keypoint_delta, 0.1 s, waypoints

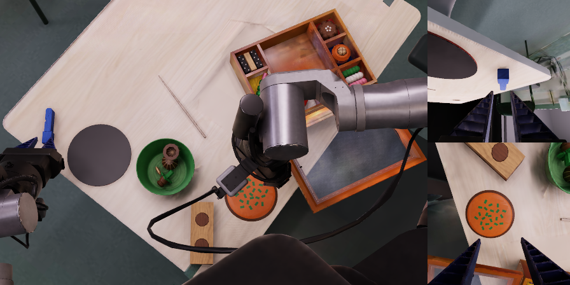R 80 1027 226, -13 98 -14, -67 2 74, 64. L -355 1057 295, 0 78 63, -100 -1 0, 29. Camera 1105, 0 96 27, 100 0 0

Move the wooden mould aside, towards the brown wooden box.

R451507455523505528499500484 L500499500505501501496500501
